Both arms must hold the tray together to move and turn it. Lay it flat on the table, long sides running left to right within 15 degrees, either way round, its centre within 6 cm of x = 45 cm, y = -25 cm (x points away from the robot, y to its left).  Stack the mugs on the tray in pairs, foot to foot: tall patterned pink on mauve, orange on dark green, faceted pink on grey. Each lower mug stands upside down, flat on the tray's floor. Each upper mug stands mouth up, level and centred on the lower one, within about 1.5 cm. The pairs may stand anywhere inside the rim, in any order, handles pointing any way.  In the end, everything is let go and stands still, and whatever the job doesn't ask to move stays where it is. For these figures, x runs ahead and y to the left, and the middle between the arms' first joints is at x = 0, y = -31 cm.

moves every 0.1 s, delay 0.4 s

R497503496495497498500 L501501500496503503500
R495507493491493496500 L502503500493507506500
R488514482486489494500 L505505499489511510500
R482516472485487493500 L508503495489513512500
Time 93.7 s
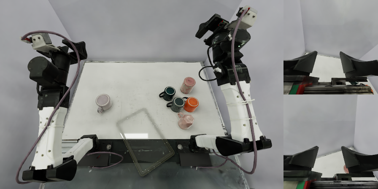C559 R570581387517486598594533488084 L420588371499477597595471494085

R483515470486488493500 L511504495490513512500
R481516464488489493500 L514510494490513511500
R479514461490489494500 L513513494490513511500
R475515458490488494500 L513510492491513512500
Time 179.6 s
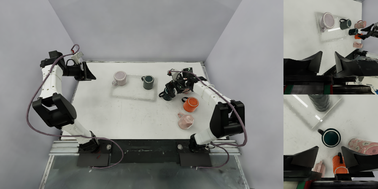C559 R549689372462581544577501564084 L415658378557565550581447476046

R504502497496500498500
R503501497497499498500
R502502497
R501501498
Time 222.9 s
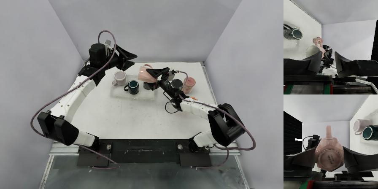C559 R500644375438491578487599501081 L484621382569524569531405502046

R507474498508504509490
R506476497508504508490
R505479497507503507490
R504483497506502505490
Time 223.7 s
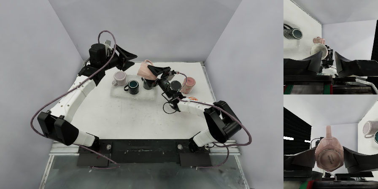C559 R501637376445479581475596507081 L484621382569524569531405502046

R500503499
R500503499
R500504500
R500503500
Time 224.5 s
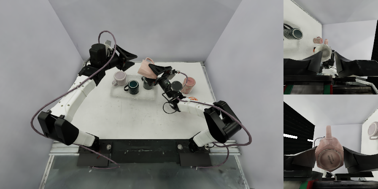C559 R502634376446475580472595511081 L484621382569524569531405502046

R500504500 L509500507500500500496
R500503500 L518501514
R500503500 L526502514
R500503500 L529498509
R500502500 L525492504503499499500
L516484503506498498500
L512481503506498497500
L510483502506498497500
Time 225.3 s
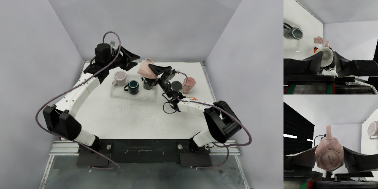C559 R501635376445476580473596510081 L490627385569529566534406507043

R501498499 L511485501506498497500
L512486501505499498500
L511488501505499498500
R500498500 L510490502504499498500
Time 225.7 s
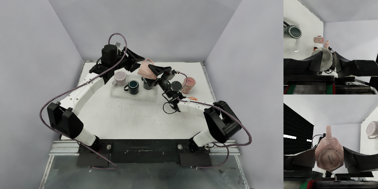C559 R501636376445477580473596509081 L494628385568529567534406507043

L510489501504499498500
L509488501505499497500
L507487501505499497500
L504487502505499497500
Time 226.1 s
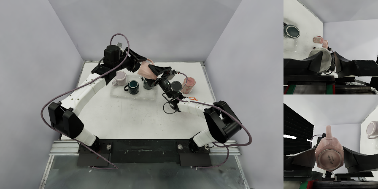C559 R501635376445477580473596510081 L497628385568529567534406506043

L503489502504499498500
L502490501504500498500
L502490501503500498500
L502491501503500498500
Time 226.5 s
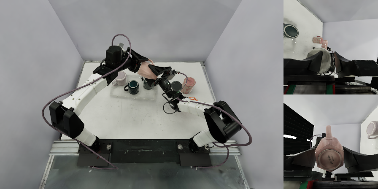C559 R501635376445477580473596510081 L499628384568528567533406505043

L502493500
L502494500
L501496500
L500497500
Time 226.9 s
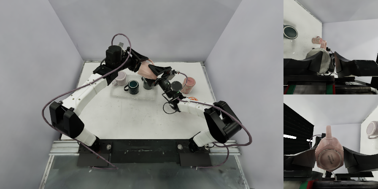C559 R501635376445477580473596510081 L499627385568526568532405504043

L499498500
L499498500
L499498500
L499498500
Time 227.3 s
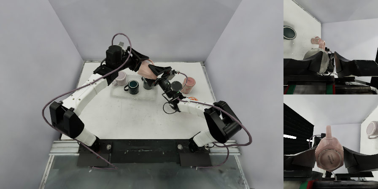C559 R501635376445477580473596510081 L500625385569525568532405503043

L499498500
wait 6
L501501500
L502501499
L502501499500500501460
L502501499500500501460
L503499499501500500470
R499503500 L503497500503500500485
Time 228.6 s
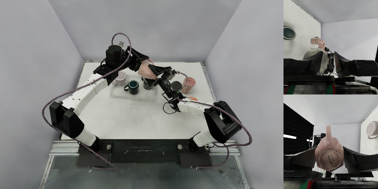C559 R502635376445477580473596510081 L500625385569525568531405503043

R499503500 L503497500503500500486
R498503500 L503497501503500500486
R498503499 L503497500
R498503500 L503497500
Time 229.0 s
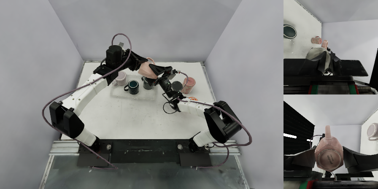C559 R502634376447475581474596512081 L500626384568527568532405505015

R498503500 L502497500
R498503499 L502497500
R498503499 L502498500
R498503499 L502498500
R498503499 L501498500
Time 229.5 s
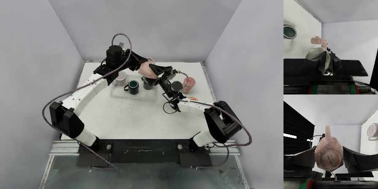C559 R502634376447475581473596512081 L500626385568526569532405505015

R498503499 L501498500
R498503499 L501498500
R498503499 L501498500
R498503499 L501498500
R498503499 L501498500
R498503499 L501498500
R498503499499499500514 L501498500
R498502499 L501498500
R498502499 L500498501
R501502502502502497500 L497502501496499499489
R504503505503505495500 L495505500492498498489
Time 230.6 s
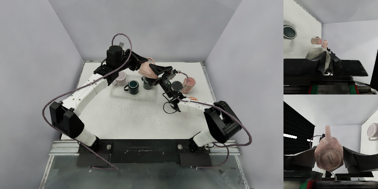C559 R503634376447475581473596512082 L500626385567526569532405505015

R505503506503506495500 L495506500492498498489
R509505502503506495500 L495505499492498498490
R513506497503505495500 L497505499493499499490
R520509489502504496500 L497504499495499499490
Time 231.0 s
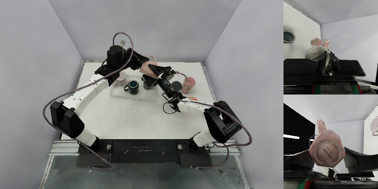C559 R501634375443475579468595506084 L502624385569521569534406495011

R526514482501503497500 L497501499497499500490
R532519476500503497500 L492498502500500502490
R535519474501503498500 L487494504503500505490
R531518476501501494500 L484490505508501511490
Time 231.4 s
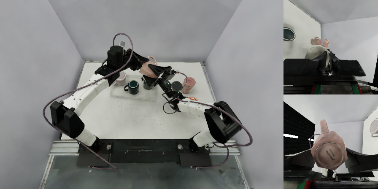C559 R501634373444475579470595509084 L502626384569524569532405501011

R526515479501500490500 L484485505513503517490
R524516483499498482500 L492485502517505522490
R524526485496497475500 L499492501518506526490
R526540487492496469500 L506507501517506528490
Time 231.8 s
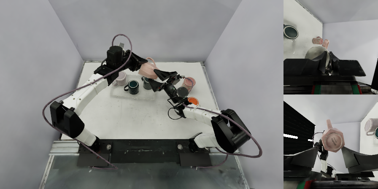C559 R511638366445477580472596509084 L498628386566529569535407506011

R526552489489495466500 L510519502516505530490
R527559491487494465500 L517527500516506531490
R529557490487494465500 L519529500516507531490
R532551489489493466500 L518529502518507531490
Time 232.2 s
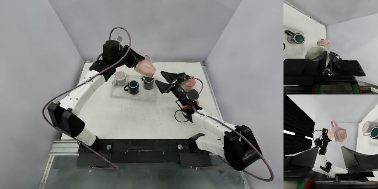C559 R520633360442479579484598515084 L495624387563531571551415492011

R534547487490492466500 L516528504519507530490
R523539488492492475500 L510516505516505522490
R524540487492492476500 L509518506516505522490
R527541486492492476500 L509523507516505522490
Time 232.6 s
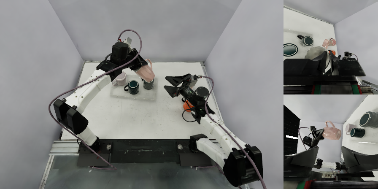C559 R530644359439504579514599506084 L501635385559542569571433480011

R524533489494493480500 L508520507514504519490
R530530490495494478500 L509527507514506521490
R530534488493492477500 L508532508514507523490
R526532489493493481500 L506526508513506520490
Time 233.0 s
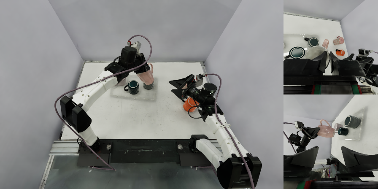C559 R539652356439523576536593501084 L504642386554546571581450470011

R532533489493494479500 L506528508514506521490
R532535485493493478500 L505528507514507523490
R527530487494493481500 L504520507513506519490
R531530487494493480500 L503519506513506519490
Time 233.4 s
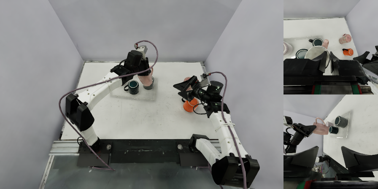C559 R549656355444536574554584500084 L506651387550550571587467462011

R532532486493492478500 L501517506513506519490
R528528489494494482500 L500512505511505516490
R531529489493495479500 L501507505509504512490
R533532487493494477500 L501503504508503508490
